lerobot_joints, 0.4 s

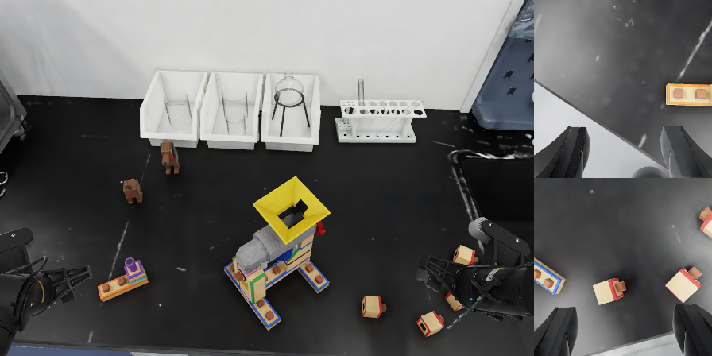R joints 2 73 -55 13 54 20, 284 -249 177, 43 18 -88, -30 -89 -33, 56. L joints 7 64 -50 21 57 -30, 236 394 184, 40 35 -85, 53 -84 -10, 44. Camera -1 24 766, 65 3 -76, 5 -100 0
{"right_j1.pos": 1.5, "right_j2.pos": 72.7, "right_j3.pos": -54.7, "right_j4.pos": 13.0, "right_j5.pos": 54.3, "right_j6.pos": 20.2, "right_grip.pos": 57, "left_j1.pos": 7.4, "left_j2.pos": 64.0, "left_j3.pos": -49.7, "left_j4.pos": 21.0, "left_j5.pos": 57.3, "left_j6.pos": -30.5, "left_grip.pos": 45}

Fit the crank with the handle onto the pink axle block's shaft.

{"right_j1.pos": 1.5, "right_j2.pos": 72.7, "right_j3.pos": -54.7, "right_j4.pos": 13.0, "right_j5.pos": 54.3, "right_j6.pos": 20.2, "right_grip.pos": 57, "left_j1.pos": 18.7, "left_j2.pos": 68.2, "left_j3.pos": -49.6, "left_j4.pos": 11.8, "left_j5.pos": 58.4, "left_j6.pos": -32.3, "left_grip.pos": 50}
